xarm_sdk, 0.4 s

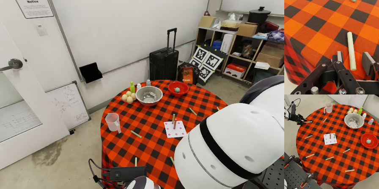R 553 361 15, 57 -56 -60, -70 -72 1, 40. Camera 304 512 709, 59 -52 -62, -69 -73 -4
arm.set_servo_cartesian([553.4, 361.4, 14.7, 179.3, -53.3, -43.5])
arm.set_gripper_position(378)

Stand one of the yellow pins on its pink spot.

arm.set_servo_cartesian([556.9, 362.5, 0.0, 180.4, -52.8, -43.7])
